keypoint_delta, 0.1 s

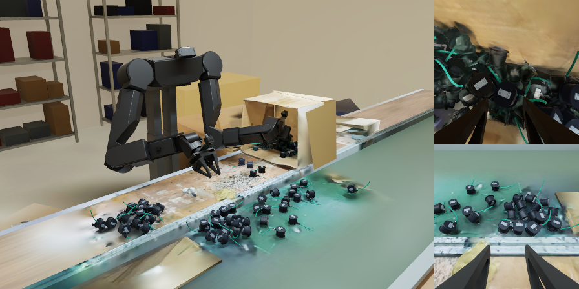R -13 573 1256, 56 53 -63, -74 0 -67, 42. L 338 610 1771, 45 63 63, 82 0 -57, 42. Camera 700, 0 34 94, 100 0 0

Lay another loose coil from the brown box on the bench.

R500500500503501503496500497 L505505504493502503500501497
